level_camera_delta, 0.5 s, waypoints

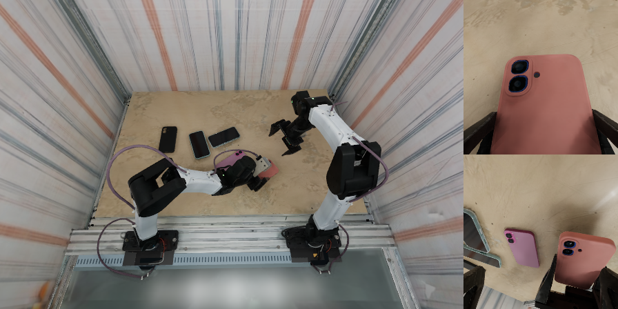R 184 714 456, -40 91 1, 50 23 -84, 92. L 121 794 368, 68 59 43, 54 -1 -84, 75. Camera 849, 0 87 50, 100 0 0

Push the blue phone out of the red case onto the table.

R475541460477500491501 L502513502503501501480
